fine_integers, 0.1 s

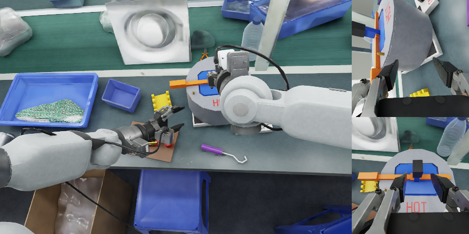R 593 11 236, 70 10 -70, 14 -99 -1, 45. L 510 135 109, 62 -59 -52, -61 5 -79, 59. Camera 141 34 850, 44 15 -89, 8 -99 -12
59291,1082,23639,-28377,-1901,-11839,4471,51002,13502,10945,-14612,21255,-14227,5908

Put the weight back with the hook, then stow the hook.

59282,1087,23610,-28379,-1875,-11834,4570,50122,12282,10506,-15690,22595,-13627,5962
